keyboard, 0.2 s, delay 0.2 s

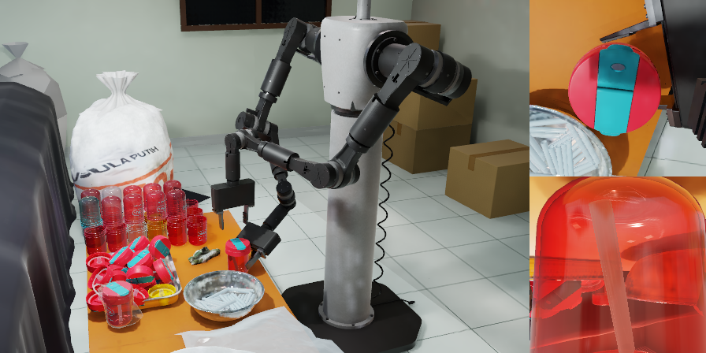R -84 941 1739, -60 50 -63, 72 -1 -70, 80. L -104 804 1752, 0 100 0, 87 0 49, 80. Camera 987, 0 34 94, 100 0 0

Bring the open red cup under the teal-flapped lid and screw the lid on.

R> d20 r18 w21 L> d1 f2
